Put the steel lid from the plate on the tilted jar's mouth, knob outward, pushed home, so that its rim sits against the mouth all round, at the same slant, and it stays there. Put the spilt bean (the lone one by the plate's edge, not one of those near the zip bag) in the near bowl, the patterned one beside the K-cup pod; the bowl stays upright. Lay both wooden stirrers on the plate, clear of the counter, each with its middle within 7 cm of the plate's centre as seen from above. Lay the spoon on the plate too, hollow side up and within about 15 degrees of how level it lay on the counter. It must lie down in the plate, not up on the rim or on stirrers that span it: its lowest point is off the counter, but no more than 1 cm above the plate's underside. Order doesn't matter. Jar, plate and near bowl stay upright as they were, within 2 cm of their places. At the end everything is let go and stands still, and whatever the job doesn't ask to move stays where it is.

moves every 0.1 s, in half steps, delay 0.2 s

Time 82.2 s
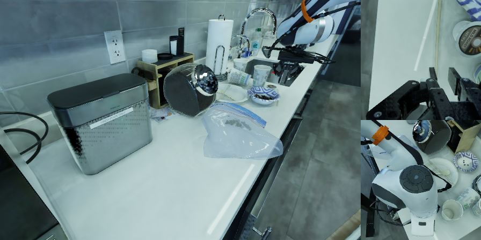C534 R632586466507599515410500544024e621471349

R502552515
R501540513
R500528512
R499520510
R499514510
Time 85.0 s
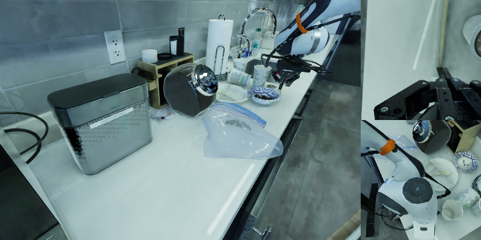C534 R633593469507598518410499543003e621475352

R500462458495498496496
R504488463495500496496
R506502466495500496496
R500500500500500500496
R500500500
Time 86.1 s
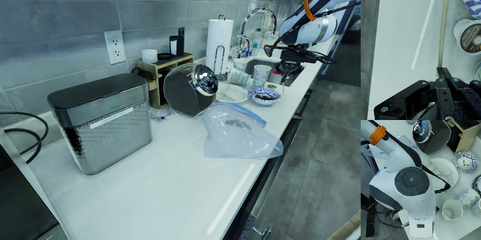C534 R632584466506598518410498542003e622469347

hold
hold
R492474498
R483452499
R464408498
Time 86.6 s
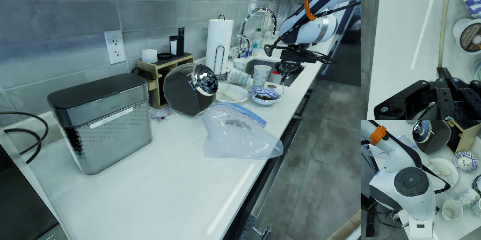C534 R632584466506598518409497542003e622469347

R449372496496502500496
R419360493495506499496
R397362491493508497496
R372400492492508495496
R357438494493510492496
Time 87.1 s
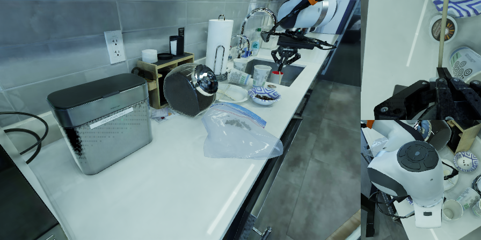C534 R622568469504598519409495541003e620466343

R351478500493510492496
R348502507494512490496
R357540513494512490496
R367568519494512490496
R400606520497510490496
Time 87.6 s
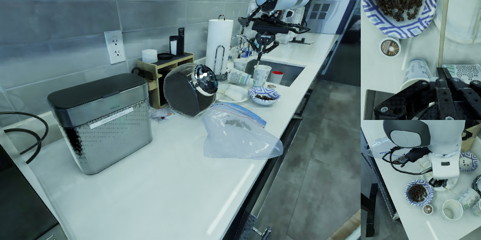C534 R592557467503598518410495543003e612467341

R428632520497510490496
R456632519498508492496
R471620522500508493496
R486590520502508496496
R493566516502508499496
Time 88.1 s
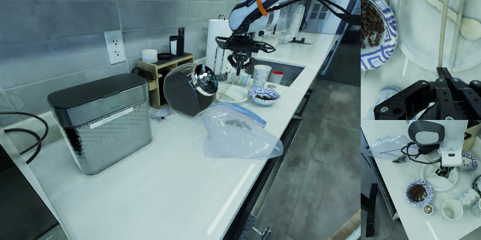C534 R573578468507599514410500544003e602478348

R497546511502506499496
R496536509500506500496
R496530509501506502496
R495526508501506502496
R497518507501506502496
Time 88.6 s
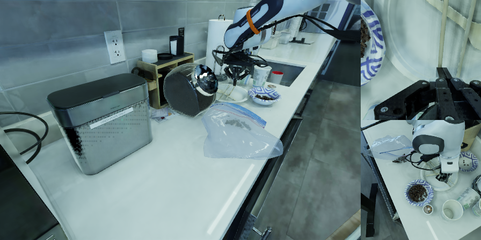C534 R572590469509599515411501545003e599484352

R497512507499508503496
R496504505499508503514
R496500505499508503513
R496500505499506503512
R498502504499506503500
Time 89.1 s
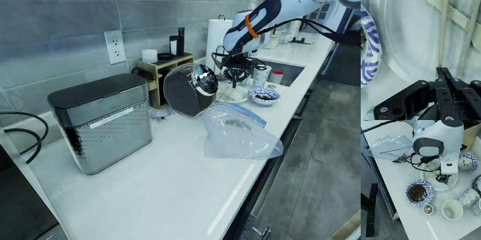C534 R572593469509598515411501545009e599486352

R498502504499506503500
R498502504499506503500
R499502503
R502502503
R502502503
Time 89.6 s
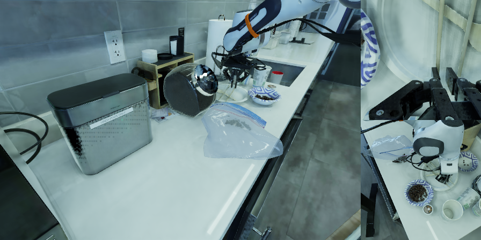C534 R571593470509598515411501546017e599486353

hold
hold
hold
hold
R503498498
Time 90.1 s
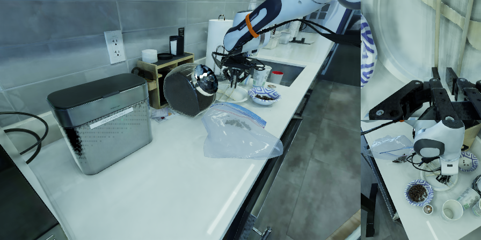C534 R571593470507599515412499547017e600486353

R503498498
R502498496
R502498496
R502498496
hold
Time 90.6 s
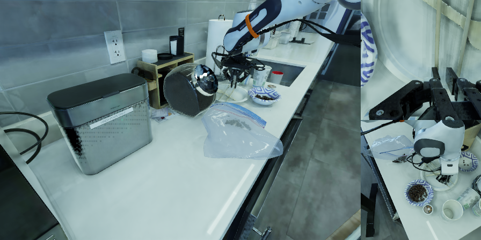C534 R571593470508599515412500547017e600486353

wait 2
R498472492
R493446488
R474408460502500499528
R456378433505500497528
R438368404507500496524
R431372380507500496515
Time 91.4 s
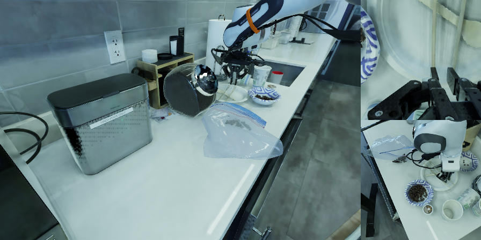C534 R570589470508598515412500547020e600485352

R443394380505500497505
R458414390503502498500
R482444415
R495464438502502499500
R509486460
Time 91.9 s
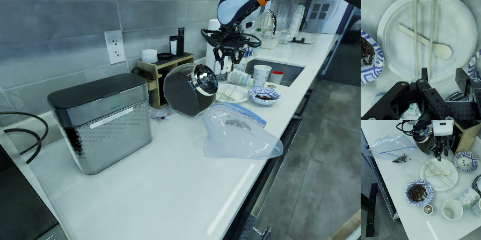C534 R555565456511597520412500547044e599470338

R512498474
R512502481
R510502485
R508502486
R507500484
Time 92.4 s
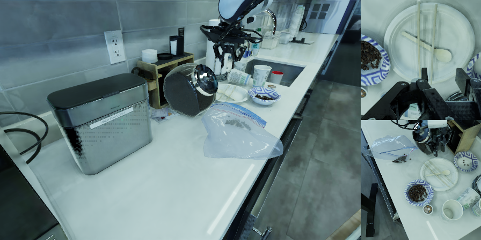C534 R554561450512597521412500548044e601466333

R504500488
R502498492
hold
hold
R498502504
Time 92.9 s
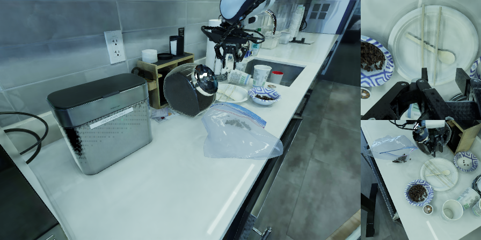C534 R555561448512597520412501548044e601465332

R498502504
R498502504
R498500504
hold
hold
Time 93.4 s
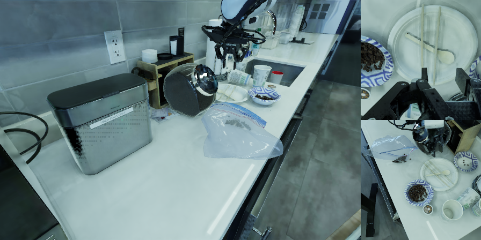C534 R555561448511597521412500547044e601464331

hold
hold
hold
hold
hold
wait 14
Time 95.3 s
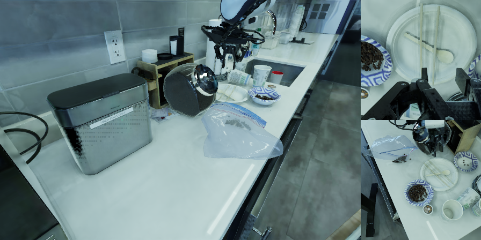C534 R554561448511597521412500547044e601465332

hold
hold
hold
hold
hold
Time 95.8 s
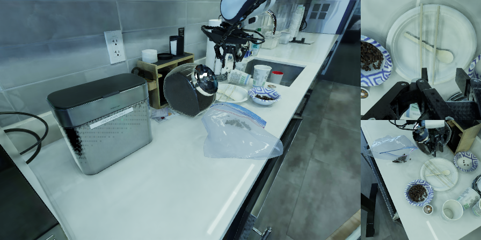C534 R554561448511597522412500547044e601465332

done
